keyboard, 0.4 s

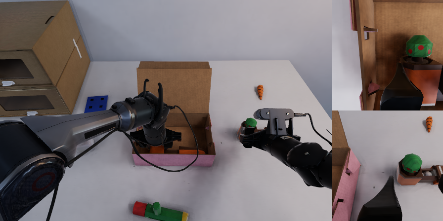R 255 476 329, -2 63 78, 100 3 0, 66. L -35 542 324, 1 99 16, 100 0 -3, 44. Camera 575, -1 76 65, 100 1 0

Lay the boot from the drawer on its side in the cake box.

R> d5 f31 w23 k2 l2 x1 L> a1 r9 s2 l1 z14
